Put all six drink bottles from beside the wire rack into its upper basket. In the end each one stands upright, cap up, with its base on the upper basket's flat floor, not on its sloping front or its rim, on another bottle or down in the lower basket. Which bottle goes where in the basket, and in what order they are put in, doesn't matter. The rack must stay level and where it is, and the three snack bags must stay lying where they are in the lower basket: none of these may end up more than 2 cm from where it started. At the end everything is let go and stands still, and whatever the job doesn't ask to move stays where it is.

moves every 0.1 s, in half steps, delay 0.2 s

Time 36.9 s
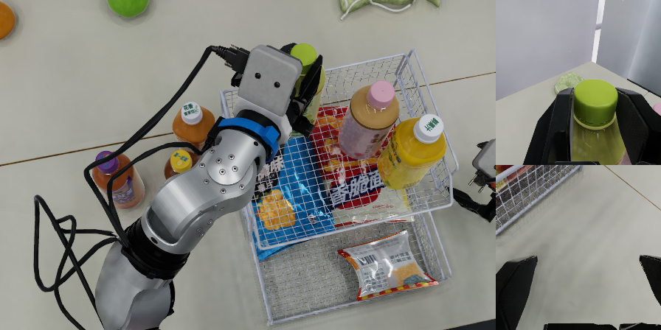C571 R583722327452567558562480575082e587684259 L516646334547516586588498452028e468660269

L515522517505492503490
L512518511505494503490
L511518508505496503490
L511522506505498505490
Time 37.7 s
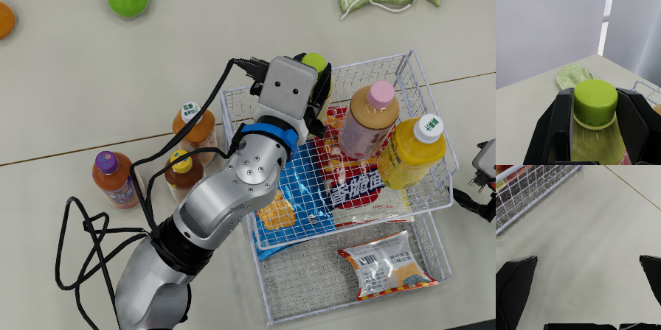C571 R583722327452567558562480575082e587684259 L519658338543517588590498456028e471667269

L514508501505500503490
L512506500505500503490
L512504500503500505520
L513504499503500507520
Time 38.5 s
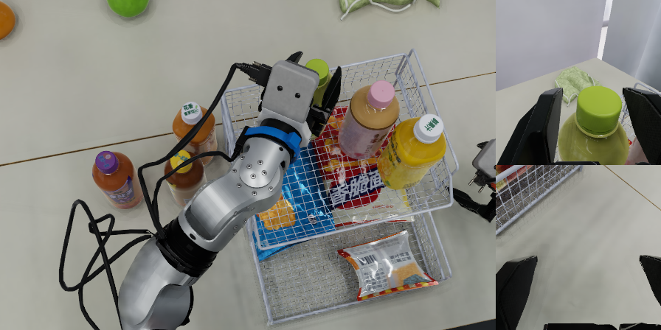C571 R583722327452567558562480575082e587684259 L521658338543514589590498456046e471669269

L502506500e508508502
hold
hold
hold
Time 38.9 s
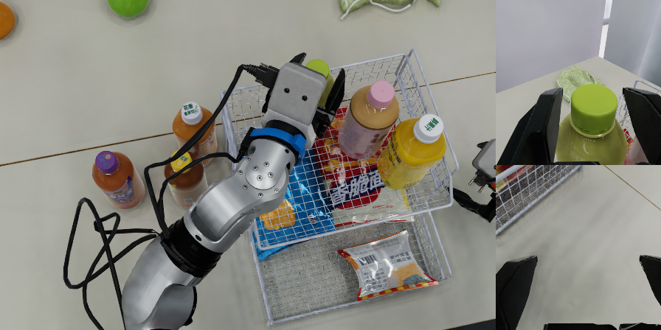C571 R583722327452567558562480575082e587684259 L521659338543515589590501457047e472669269

hold
hold
L494488489500502500500
L487472475500504500500
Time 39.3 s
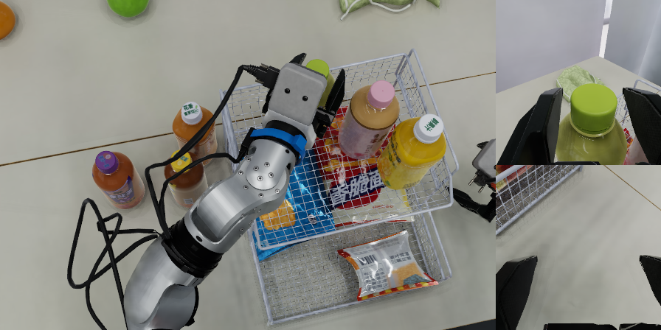C571 R583722327452567558562480575082e587684259 L521659339543515589590501457047e472669269

L472466459498506500500
L460464449498508498500
L462470455498506498500
L459492461498506498500
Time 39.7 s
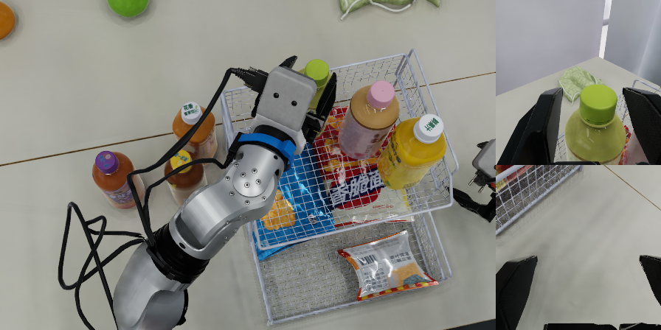C571 R583722327452567558562480575082e587684259 L516654333544514589590501456047e468669268

L446510466
L433518468
L439522469
L436526475500500498500
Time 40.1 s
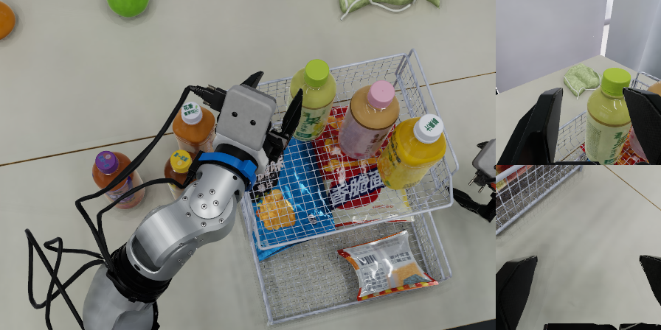C571 R583722327452567558562480575082e587684259 L505655328544515589590501456047e459671263

L437530477
L460514484
L456514487505498497500
L445524489
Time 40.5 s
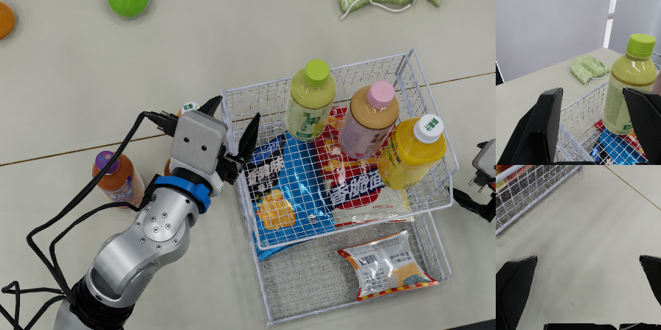C571 R583722327452567558562480575082e587684259 L494661324544516588590500455047e451676255

L427536487502494498500
L453516490
L453516490504496499500
L445524491504496499500
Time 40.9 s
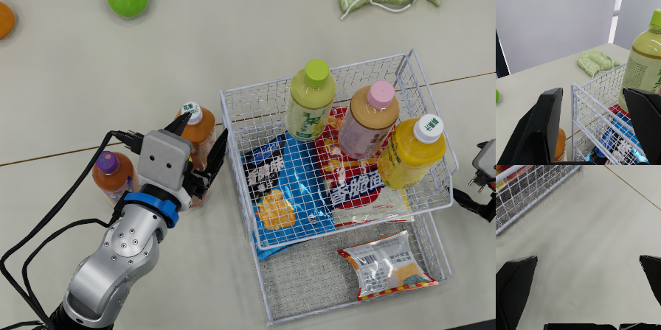C571 R583722327452567558562480575082e587684259 L484667322542516589590499457047e446679246

L427534489504492501500
L451520492504496499500
L446520493504494499500
L439526489504494499500
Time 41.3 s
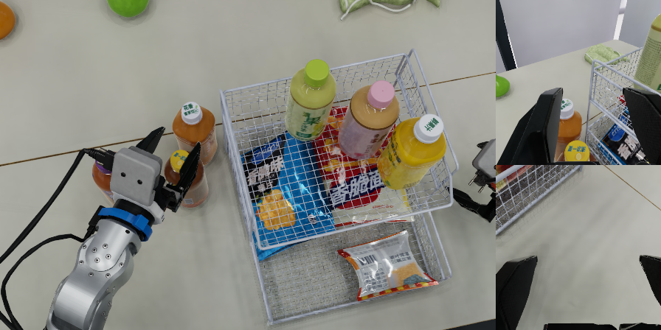C571 R583722327452567558562480575082e587684259 L475673319541515590591499459047e443682239

L423538488502490500500
L446522493504494501500
L447522491504494501500
L439530487504492501500
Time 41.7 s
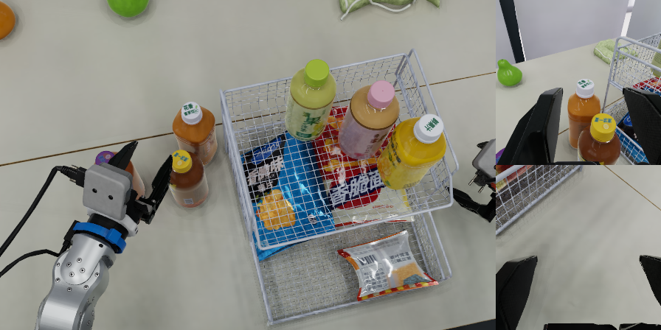C571 R583722327452567558562480575082e587684259 L466679317538514591592499462047e442683232

L429538485502490500500
L443524490502494500500
L453518490502494500500
L459518492e504512489
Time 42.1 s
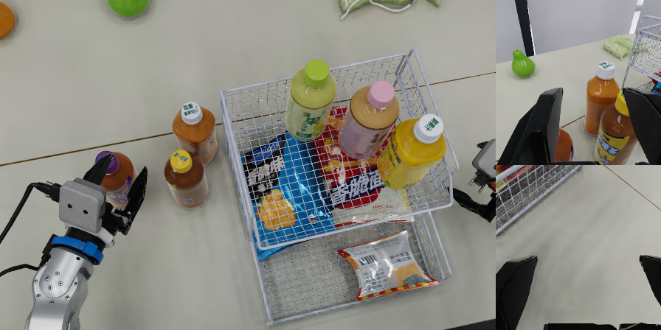C571 R583722327452567558562480575082e587684259 L457685315535513593593499465047e442685228

L461518490e506512489
L465516493
L469514492500494500500
L475512493
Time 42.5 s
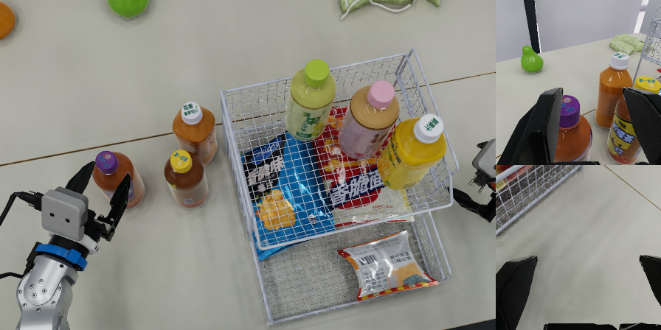C571 R583722327452567558562480575082e587684259 L452688314534513593594499466047e443687226

L479510494
L480510496
L480512496
L481512494
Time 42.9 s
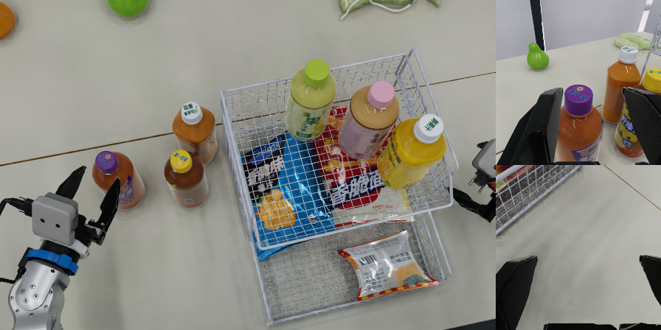C571 R583722327452567558562480575082e587684259 L449689313533512594594499467047e443687226

L487508495
L491506496
L495504497
L495502497
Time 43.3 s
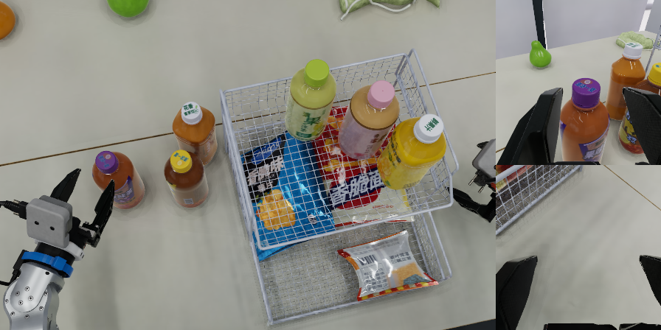C571 R583722327452567558562480575082e587684259 L447690313533512594594499467047e443687226

L495504497
L495502497
L494500499
L496500499
hold
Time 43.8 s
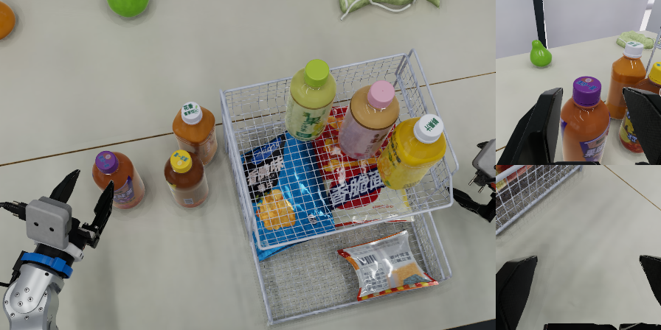C571 R583722327452567558562480575082e587684259 L447691313532512594595499468047e443687225

hold
hold
L506516520
L512532539
L518538553
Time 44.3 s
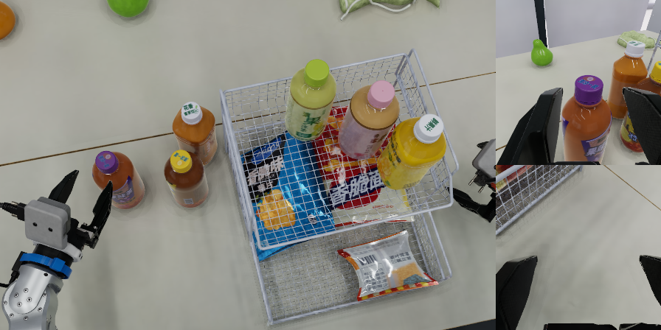C571 R583722327452567558562480575082e587684259 L446691313532512594595499468047e444688227

L518542551
L514530531
L509518518497500504495
L508510510497500504495
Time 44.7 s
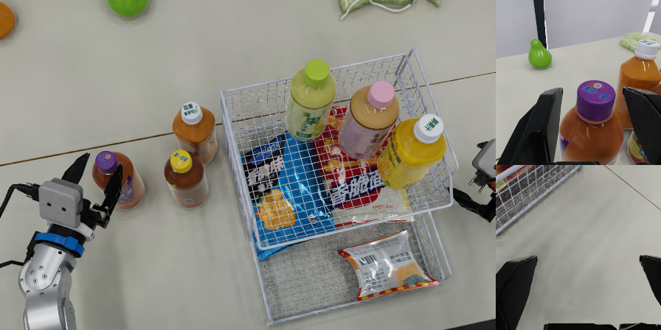C571 R583722327452567558562480575082e587684259 L448696322531512594595498469047e446690233

L510504510500502502460
L509502506500502502460
L507502504500502500472
L507502504500502500473
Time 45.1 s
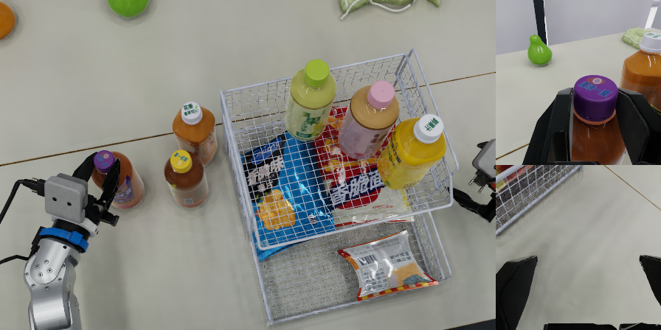C571 R583722327452567558562480575082e587684259 L449697323531513594595499469028e447690235

L507502504500502500473
L507502504500502500473
L508490502
L506478501
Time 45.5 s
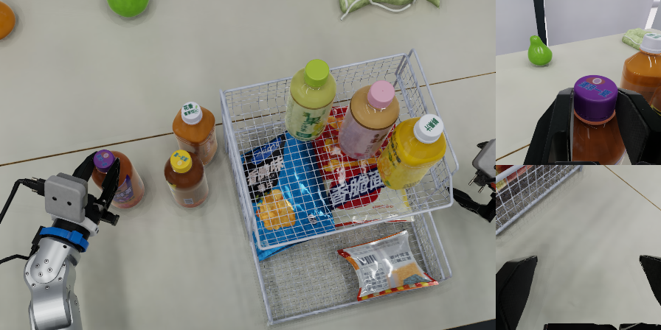C571 R583722327452567558562480575082e587684259 L449697323531512594595499469028e447690235

L508454500
L508430500
L504434501506502499490
L505446505511502498490
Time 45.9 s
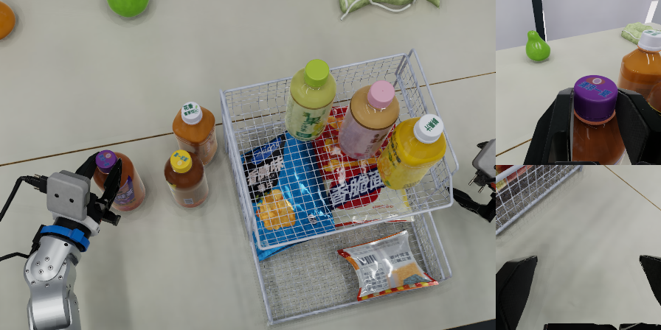C571 R583722327452567558562480575082e587684259 L450696322531518593595498469028e446689235

L501466504509500498490
L501470504509500498490
L502468502511502498490
L500470502510502500490
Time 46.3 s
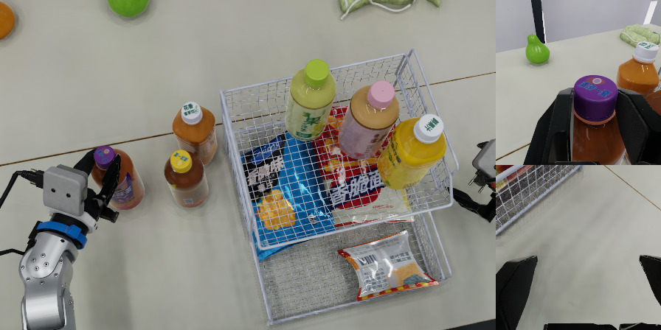C571 R583722327452567558562480575082e587684259 L450693322532518593595498468028e445687235

L500474502510500500490
L502482502506500499490
L502490502
hold
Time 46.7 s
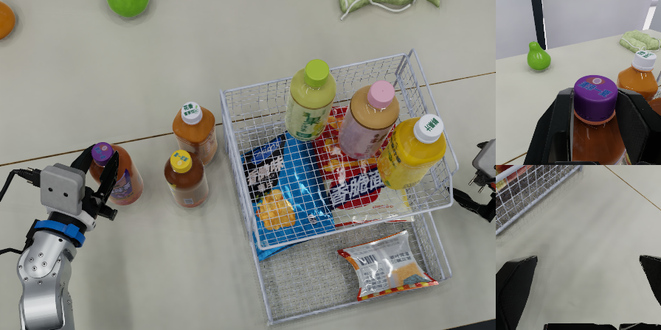C571 R583722327452567558562480575082e587684259 L450689323532514594595499468028e445687235

hold
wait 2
L502472498
L507442497500502500490
L520406494500506500490
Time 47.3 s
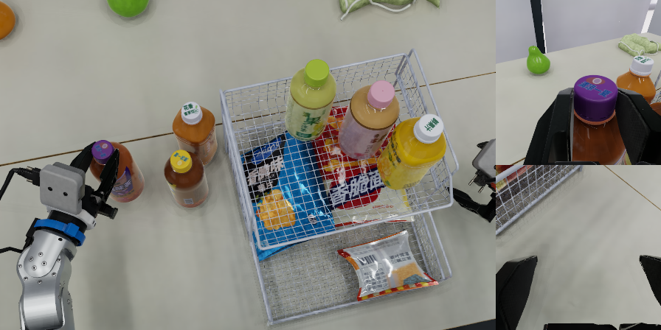C571 R583722327452567558562480575082e587684259 L450688323532514594595499468028e444685236

L526388491500508500490
L535388489498510500490
L541392488496510499490
L551400488495510497490
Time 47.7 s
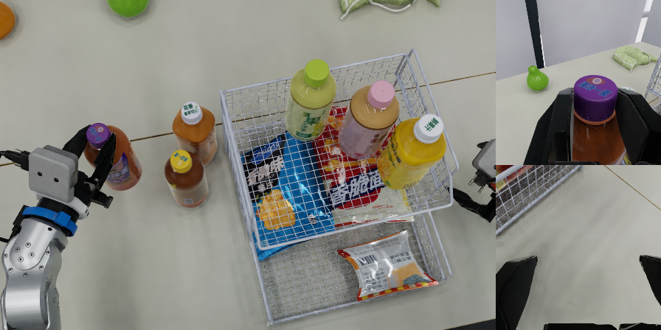C571 R583722327452567558562480575082e587684259 L454668322535512593593501464028e442678238

L560406488493510496490
L571420490492510498490
L579434492490508500490
L591450494490510500490
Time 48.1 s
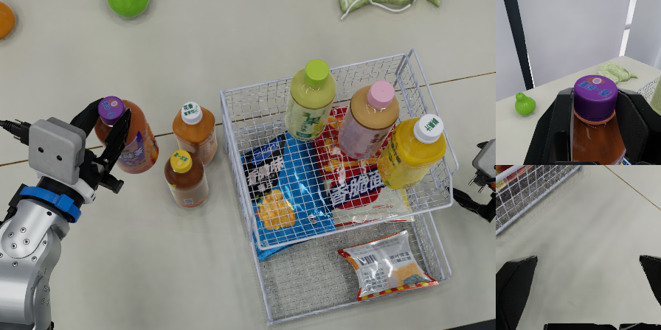C571 R583722327452567558562480575082e587684259 L465646320542510590591501458028e442668245

L599458496490510500490
L592476501490508500490
L581490502492504500490
L571496504491502502490
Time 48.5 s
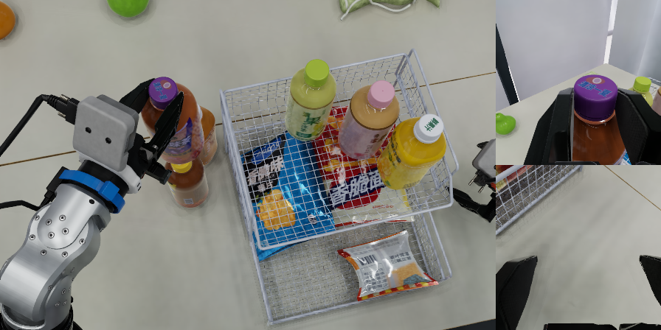C571 R583722327452567558562480575082e587684259 L483634318549510587587502451028e448660254

L544502505494500501490
L549506502494502501490
L556514505
L582512499496506501490
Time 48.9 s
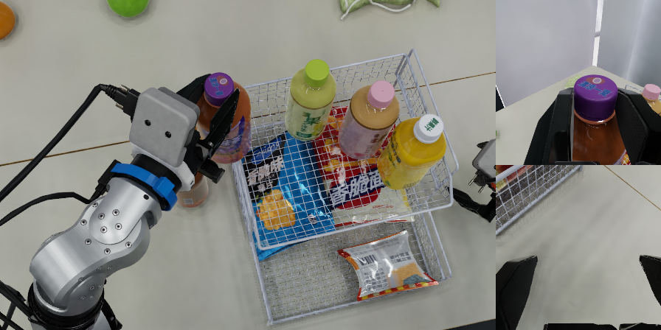C571 R583722327452567558562480575082e587684259 L493632318549512587587501451028e454657261

L584520497498506502490
L576528499
L576536499
L571548500
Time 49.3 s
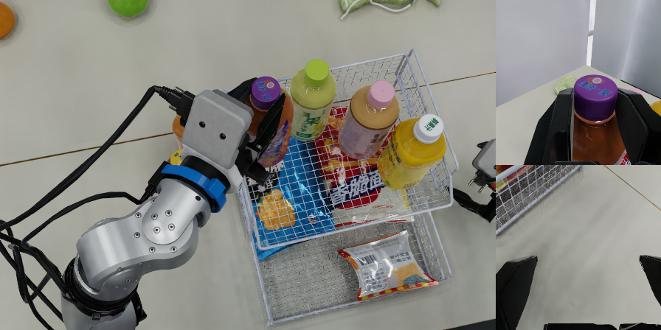C571 R583722327452567558562480575082e587684259 L508634316553512584585501447028e461659265

L567554502e553544521
L565558501e556548518
L538538504
L523542509501490504490
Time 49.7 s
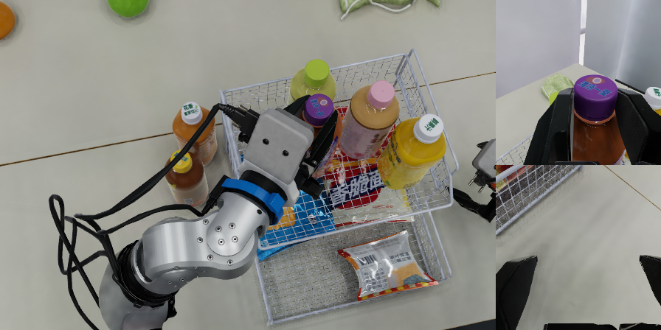C571 R583722327452567558562480575082e587684259 L522642314556513582583499444028e468665269

L527552508499492504490
L538558504
L534548503
L517530506502494502490
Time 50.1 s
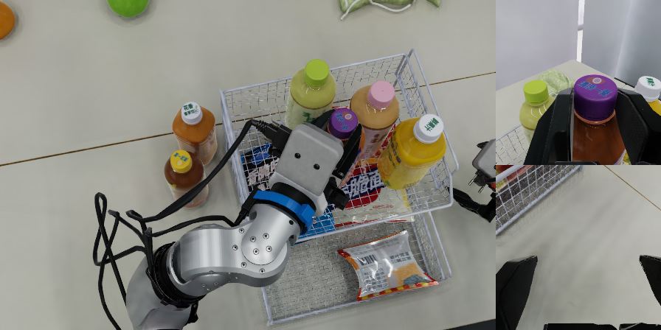C571 R583722327452567558562480575082e587684259 L527649314554513583584499446028e473671269

L511528504502496502490
L509530504
L509532504
L510526502
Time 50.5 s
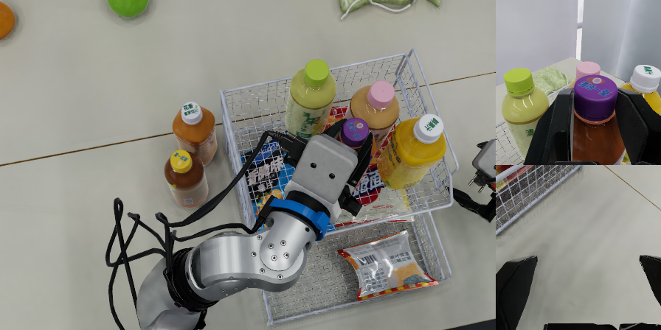C571 R583722327452567558562480575082e587684259 L529654315552513584585499448028e475675269

L508522502
L508522502
L510524502
L510522502
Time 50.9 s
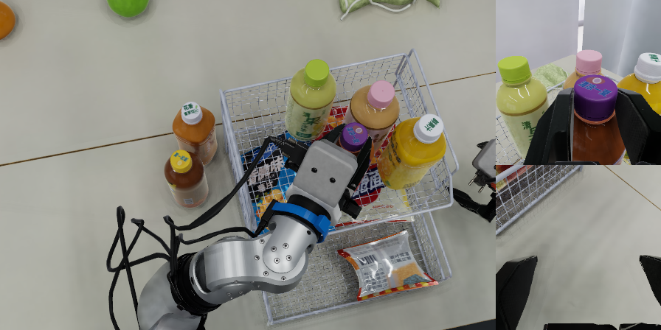C571 R583722327452567558562480575082e587684259 L530658315552513584585499448028e475678268

L508516502
L506510499502498502520
L506506501502498502520
L506508501502498502517
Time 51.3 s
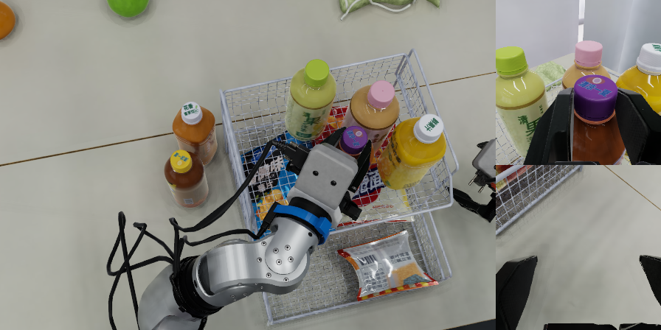C571 R583722327452567558562480575082e587684259 L530659315552513585585499448030e475679267

L504516503499498506500
L504516503499498506500
L502516502497500505500
L500512502
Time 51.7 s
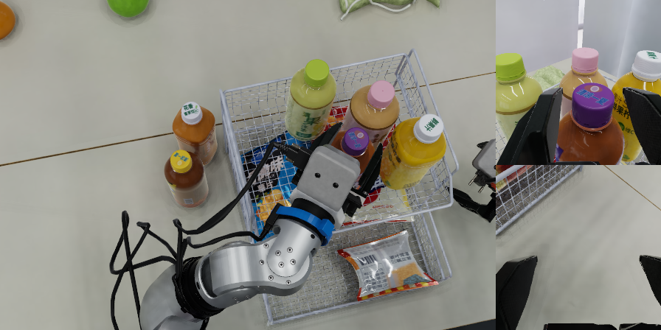C571 R583722327452567558562480575082e587684259 L531658315552511585585500448047e475680267

L500510502
L500506502
hold
hold
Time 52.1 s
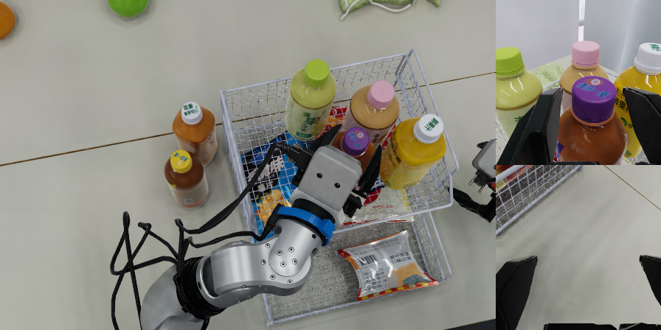C571 R583722327452567558562480575082e587684259 L531660315551513585586501449047e475680267

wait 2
L491498484500504500500
L482496470500506500500
L463494452500508500500
L448492446500508498500
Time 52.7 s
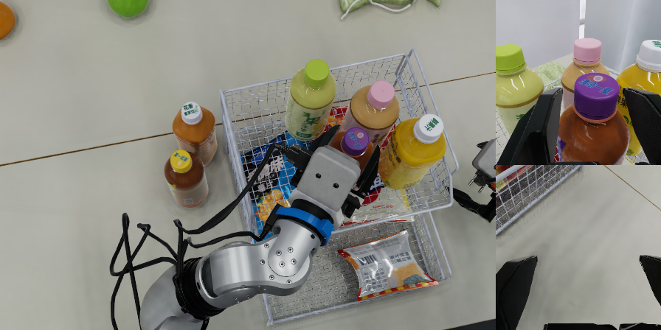C571 R583722327452567558562480575082e587684259 L530660313552513584585501448047e473681266

L458492459502508498500
L453496480502502498500
L439502498502494500500
L438504504500492500500
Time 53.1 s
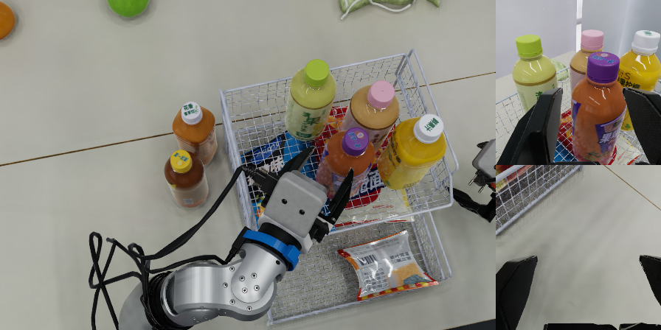C571 R583722327452567558562480575082e587684259 L521660307554512583584501446047e467683263

L437506507500492498500
L434510511500490498500
L425514517502486500500
L423514519504486501500
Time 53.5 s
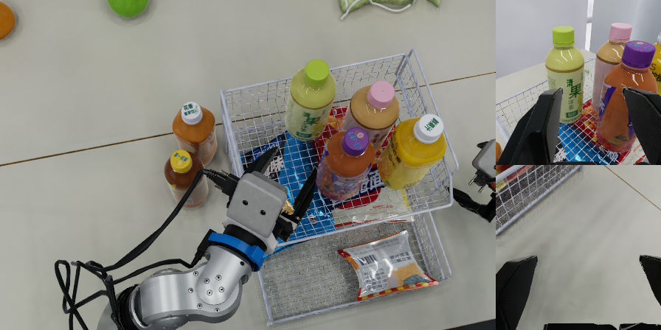C571 R583722327452567558562480575082e587684259 L509662309549513586587499451047e460685258

L420518520504486499500
L423520519504486499500
L428524514506486499500
L430530512506488499500
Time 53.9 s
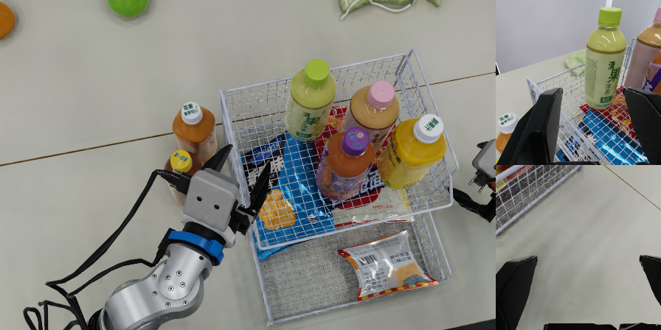C571 R583722327452567558562480575082e587684259 L496667312541514590591499458047e454688250

L433534509506488501500
L438536505508490502500
L444544503506492501500
L451544500506494501500
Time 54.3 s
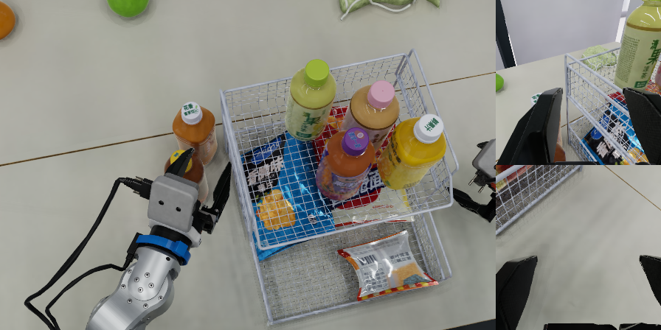C571 R583722327452567558562480575082e587684259 L484676314535513593594499465047e451692240

L465526501506496501500
L474522499
L480522496
L480524496
